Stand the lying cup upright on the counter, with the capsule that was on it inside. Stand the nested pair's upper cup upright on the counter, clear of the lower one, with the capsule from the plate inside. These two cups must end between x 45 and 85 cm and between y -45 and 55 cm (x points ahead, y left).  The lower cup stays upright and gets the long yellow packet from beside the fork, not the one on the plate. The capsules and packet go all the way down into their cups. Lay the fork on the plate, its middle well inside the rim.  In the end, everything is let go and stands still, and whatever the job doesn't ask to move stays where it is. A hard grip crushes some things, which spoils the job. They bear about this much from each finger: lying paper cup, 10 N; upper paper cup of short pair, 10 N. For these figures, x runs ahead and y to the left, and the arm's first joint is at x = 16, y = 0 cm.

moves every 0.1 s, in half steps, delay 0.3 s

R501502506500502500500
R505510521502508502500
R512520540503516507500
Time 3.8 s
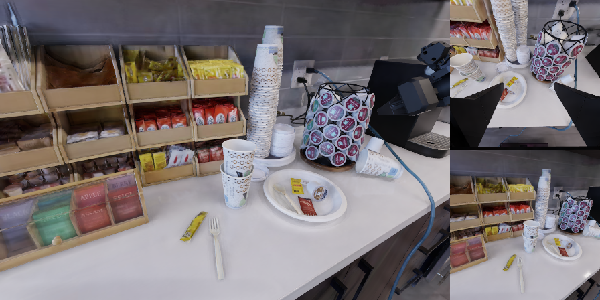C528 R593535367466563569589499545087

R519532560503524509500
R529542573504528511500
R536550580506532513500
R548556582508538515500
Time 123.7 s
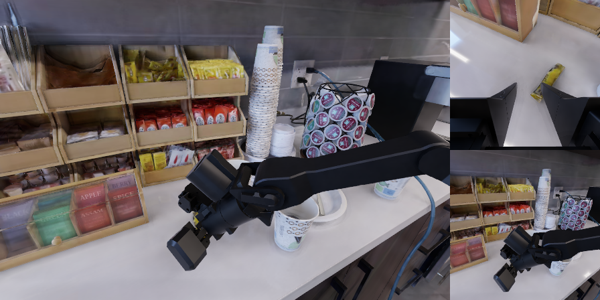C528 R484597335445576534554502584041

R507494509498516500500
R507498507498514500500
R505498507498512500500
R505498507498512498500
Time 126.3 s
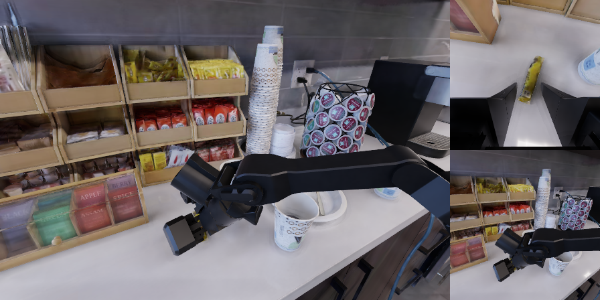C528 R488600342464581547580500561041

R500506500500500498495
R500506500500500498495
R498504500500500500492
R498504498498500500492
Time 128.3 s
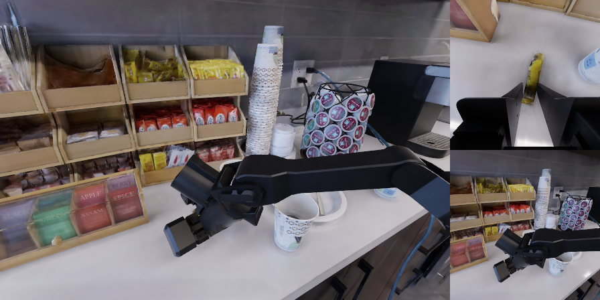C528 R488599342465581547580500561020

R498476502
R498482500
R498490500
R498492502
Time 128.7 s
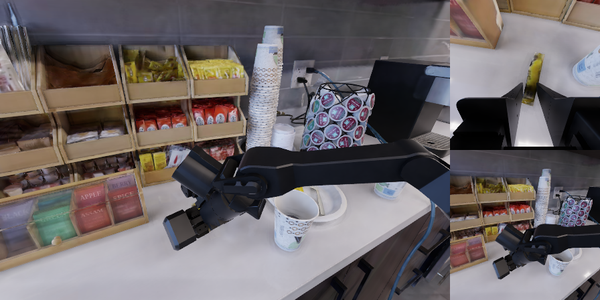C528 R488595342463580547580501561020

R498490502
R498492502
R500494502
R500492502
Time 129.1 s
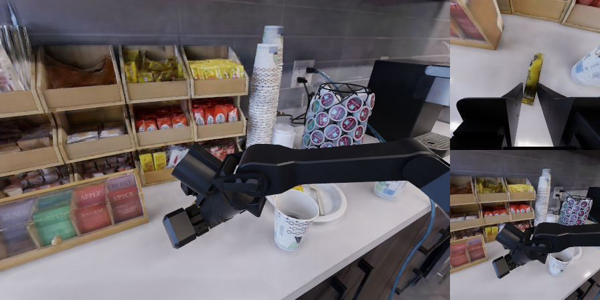C528 R488594342463580547580501561020

R498494502
R500498500
hold
hold
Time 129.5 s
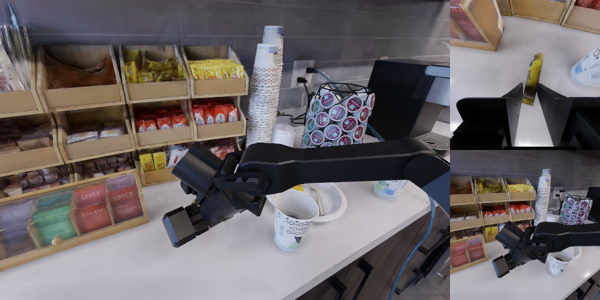C528 R488593342462579548580502561020

hold
hold
hold
hold
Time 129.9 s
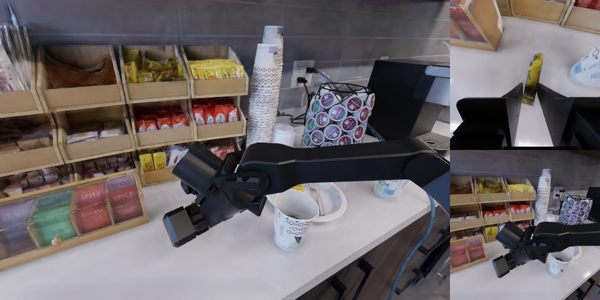C528 R488593342462579548580501561020

R500498502497502504500
R499488506493508509500
R500472512487516518500
R501456518482524527500
R505448523475528533500
R508436528470534538500
R512428528465536541500
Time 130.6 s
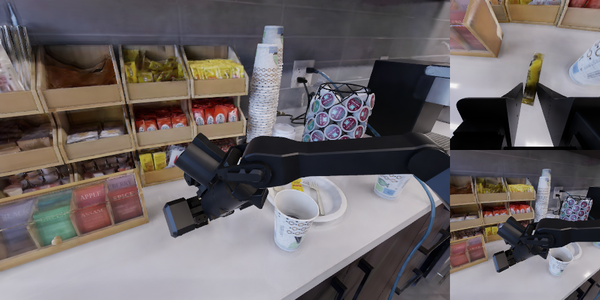C528 R488590343459579546583512554020

R512424528463538543500
R514422526461536543500
R518420527461536543500
R519422523461532541500
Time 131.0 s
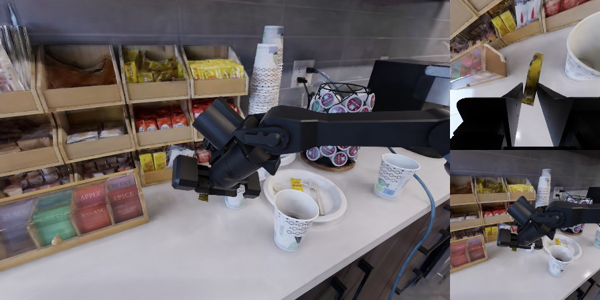C528 R489577349450576541586543527020

R521430521464530535500
R518436517467526531500
R518446515472520526500
R513460510479514519500
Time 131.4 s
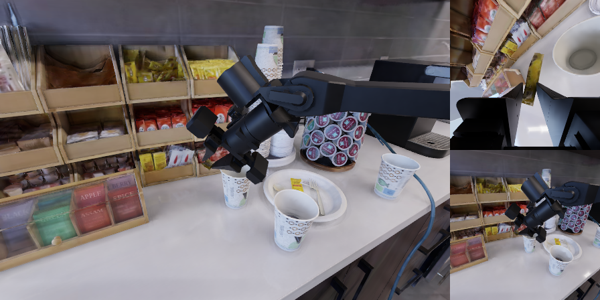C528 R492561354439570536573568491020

R508476503488508512500
R504490501495504505500
hold
hold
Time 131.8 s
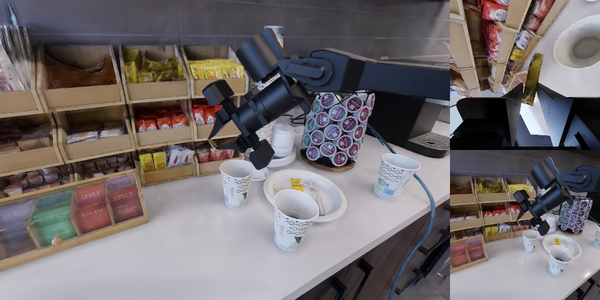C528 R495552357433566534558575470020

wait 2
R500500500498502502500
R503504505489506504500
R509506509479510507500
R512506512470516510500
R516506515464522513500
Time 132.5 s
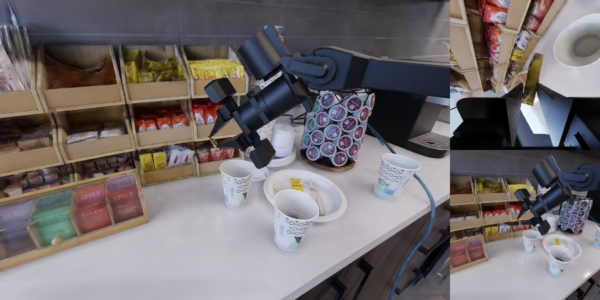C528 R495551357432565533556576467020

R518508517457526516500
R521510519451528517500
R523510520447530516500
R525508520445532516500
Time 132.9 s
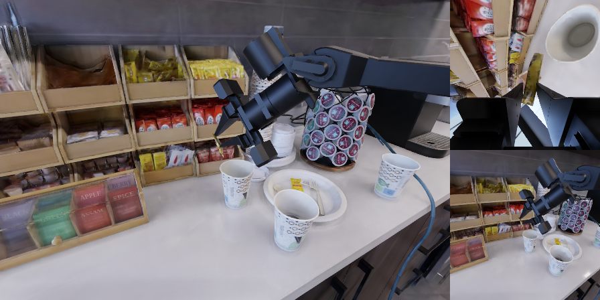C528 R498552360431567528545570445020

R525506520445532514500
R526504518447532514500
R524506516450530512500
R520504513456526509500
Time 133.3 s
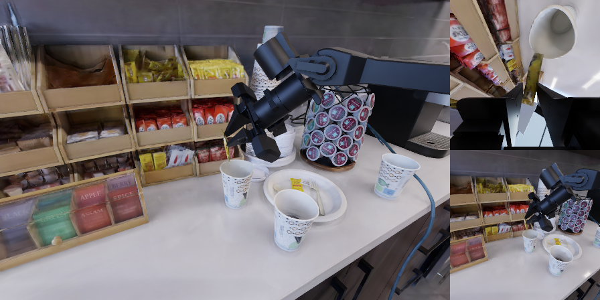C528 R503553364429568520523548415020

R518502513465522507500
R515502508473516506500
R507502505483510503500
R504500503494504501500
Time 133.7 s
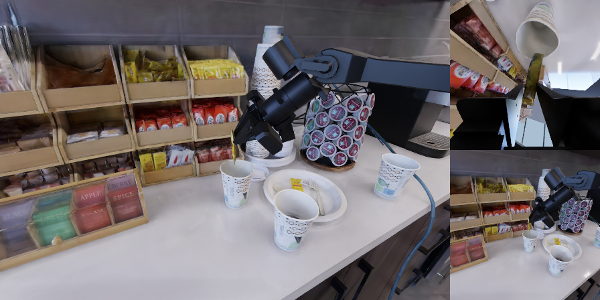C528 R507554367427568513501519402020

hold
hold
hold
hold
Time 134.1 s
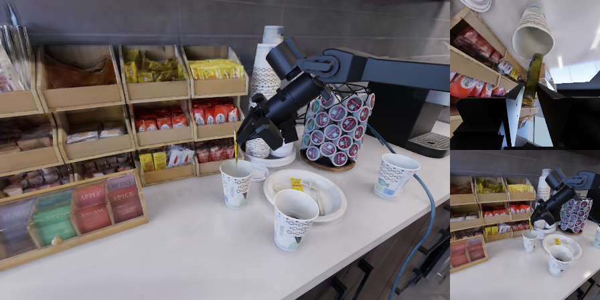C528 R508554368427567511494509401020

R498508502
R497514504498500500500
R495520505496500497500
R497524508
R495526507499500496500
R495530507499500496500
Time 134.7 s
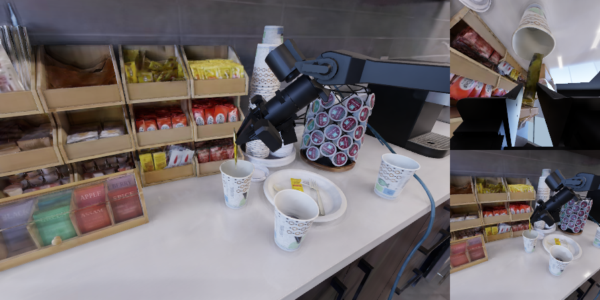C528 R508556368427568510494509401020

R497528506497500495500
R495528503
R496528501497500495500
R498532502
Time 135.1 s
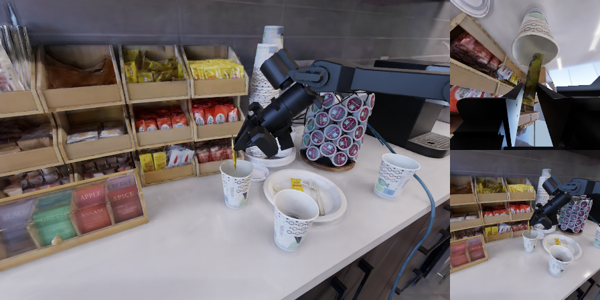C528 R507561369429570509494507400020

R498530500497500495500
R500530502
R502526502498500498500
R502528502498500498500
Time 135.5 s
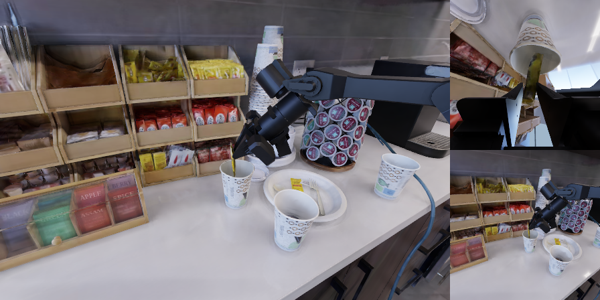C528 R507567370431572508495506400020

R500524500
R500524500498500498500
R498522500
R496518499
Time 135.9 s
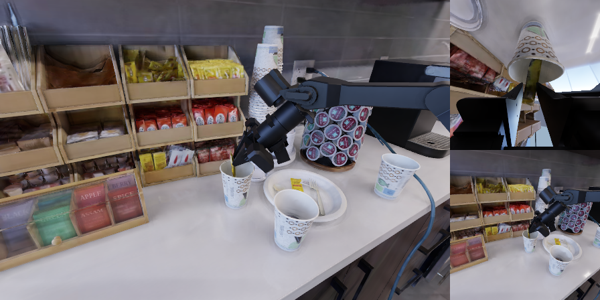C528 R507572370432573507495504400020

R496518497
R496520497
R496516499
R496510499
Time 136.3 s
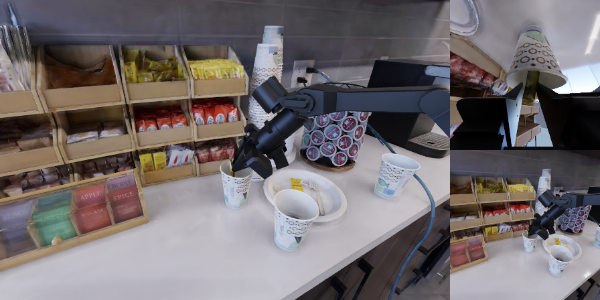C528 R507576369433574506495504400020

R498506500500500500514
R500504500500500500511
R500502500500500500506
hold
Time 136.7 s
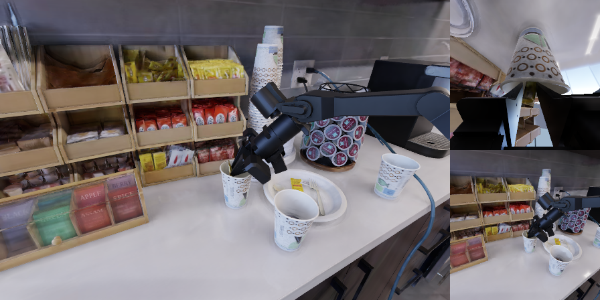C528 R506579369433574506495504400023

hold
hold
hold
hold
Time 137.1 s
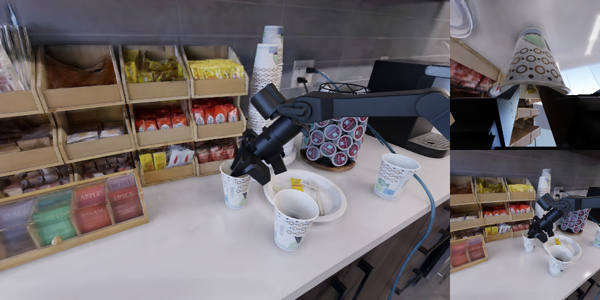C528 R506579369433574506495504400030

R502492500
R504488501
R506480499
R508474499
R506472499500500500510
R506474499500500500510
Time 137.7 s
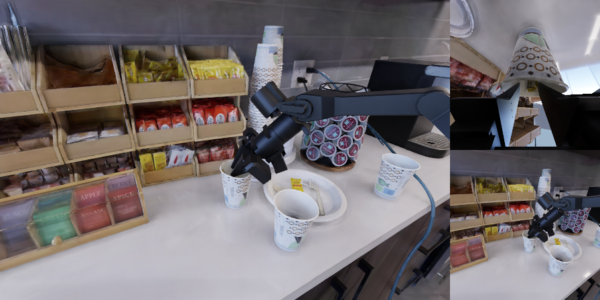C528 R506578369433574506495504400030

R508476499500500500521
R506478499500500500515
R504478499500500500526
R504478499502500500515
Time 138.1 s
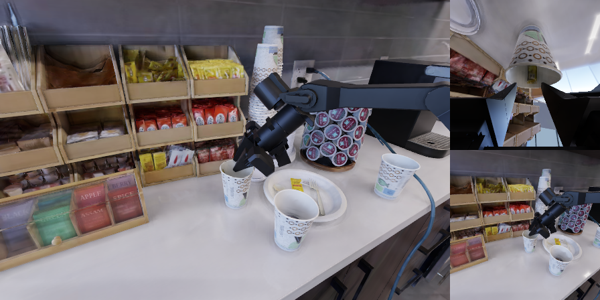C528 R508573369433574506495504400046

R504484499500500500519
R504486499500500500509
R502490500500500500506
R502496500
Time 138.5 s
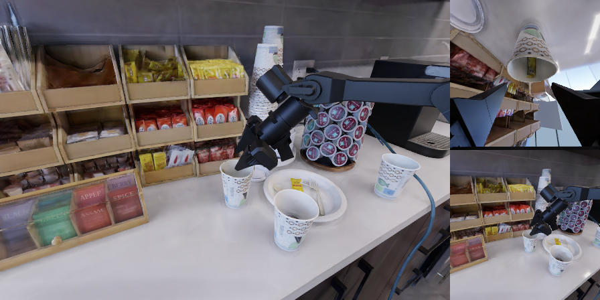C528 R509569369433574506495504400078

hold
hold
hold
hold
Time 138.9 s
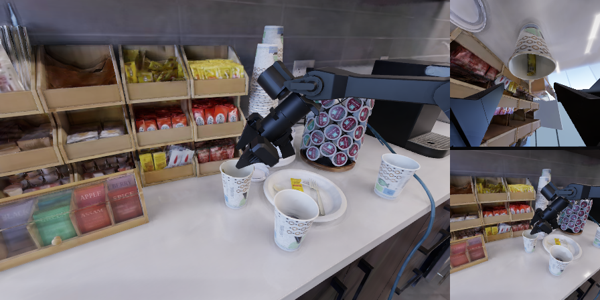C528 R509568369433574506495504400085

R511492494
R540480474497500495500
R575468449492500489500
R602462431490500484500
R609470422488500484500
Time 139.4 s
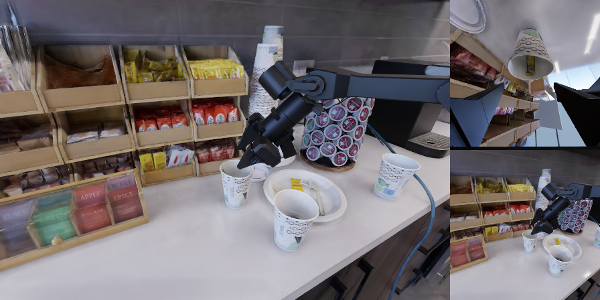C528 R511567367433574506495503400085

R598478428490500486500
R566488452493500491500
R528498478
R507500495
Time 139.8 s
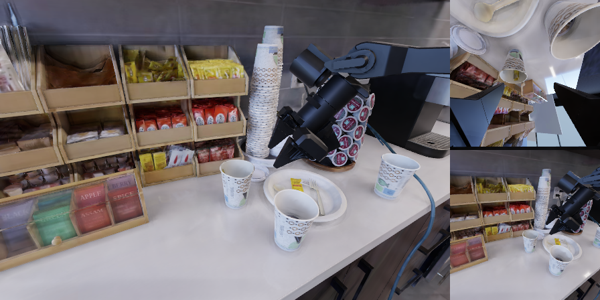C528 R530559354441580501495497400085

R500500500
hold
hold
hold
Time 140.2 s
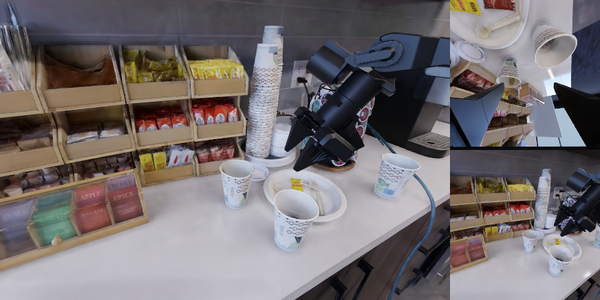C528 R536558350443582499495495400085

hold
hold
hold
hold
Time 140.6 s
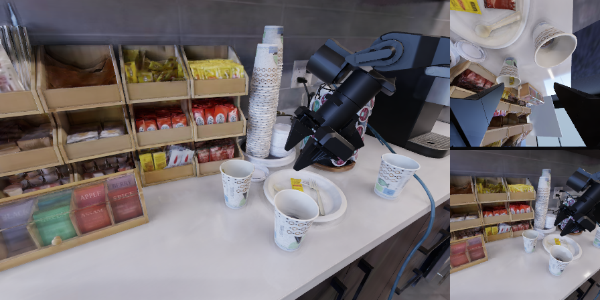C528 R536557350443582499495496400085

hold
hold
hold
hold
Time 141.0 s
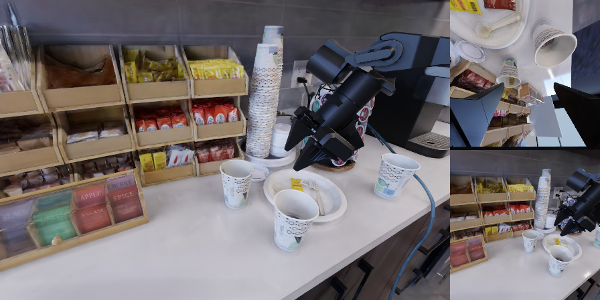C528 R536557350443582499495495400085

hold
hold
hold
hold
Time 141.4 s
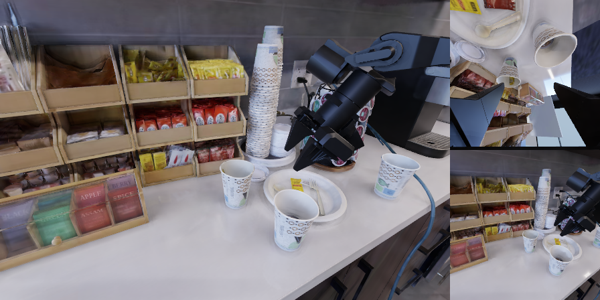C528 R536557350443582499495495400085

done
